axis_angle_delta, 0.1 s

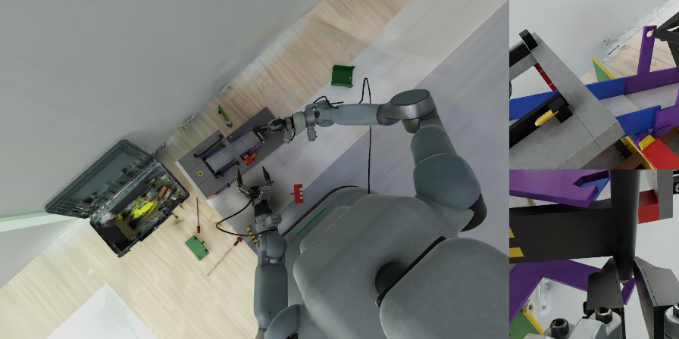R 460 -91 179, 53 85 -7, 15 -1 99, 11. L 352 32 264, 85 -44 -28, -52 -76 -39, 100. Camera 294 68 1283, 4 -4 -100, -68 -74 0

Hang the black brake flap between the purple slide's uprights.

right position: 0.1 0.1 -0.2; rotation: 0.76 0.35 0.56 0.1; gripper: 0.0
left position: 0.0 0.0 0.0; rotation: -0.75 0.08 -0.66 0.1; gripper: 10.0
